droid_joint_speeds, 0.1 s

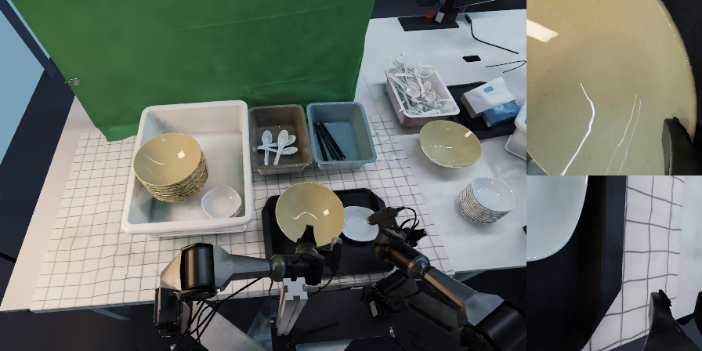R joints 26 51 -16 -45 67 42, 141 -388 108, 29 -58 -76, 5 -79 62, 27. L joints -84 110 -78 40 59 2, 151 -93 96, 54 -11 -84, -81 22 -55, 3. Camera -159 42 990, 54 -3 -84, -7 -100 -2

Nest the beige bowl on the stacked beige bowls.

[0.00, 0.00, 0.00, 0.00, 0.00, 0.00, 0.73, 0.00, -0.05, -0.19, -0.05, 0.18, 0.14, 1.00]
